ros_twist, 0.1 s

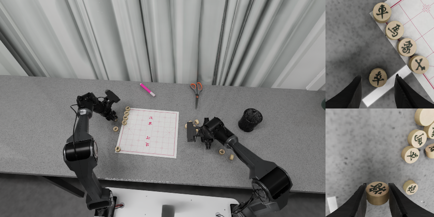R 309 -142 61, 25 -8 -96, 97 4 25, 25. L 409 340 52, 27 -22 -94, -65 -76 -1, 36. Camera -116 43 905, 56 3 -82, 6 -100 0

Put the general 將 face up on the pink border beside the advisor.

right_twist: {linear: {x: 0.000, y: 0.000, z: 0.000}, angular: {x: 0.00, y: 0.00, z: 0.00}}
right_gripper: {position: 0.018}
left_twist: {linear: {x: 0.000, y: 0.000, z: 0.000}, angular: {x: 0.00, y: 0.00, z: 0.00}}
left_gripper: {position: 0.036}
